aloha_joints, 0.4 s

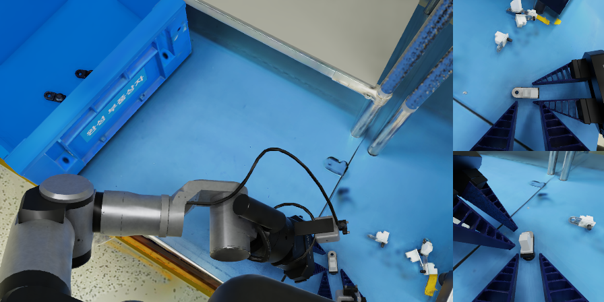R joints -8 -54 82 -109 69 52 21, 244 -152 9, 82 31 -48, 36 -93 2, 32. L joints -41 29 -67 -96 54 38 89, 259 -121 36, 6 -72 -69, -90 -34 28, 33. Camera 121 34 1132, 25 9 -96, 32 -95 0
[-0.712, 0.514, -1.170, -1.674, 0.939, 0.660, 1.546, 0.32, -0.143, -0.944, 1.427, -1.903, 1.208, 0.913, 0.359, 0.31]

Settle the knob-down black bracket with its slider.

[-0.724, 0.765, -1.102, -1.897, 1.102, 0.679, 1.588, 0.33, -0.082, -1.130, 1.445, -2.088, 1.271, 0.954, 0.387, 0.31]
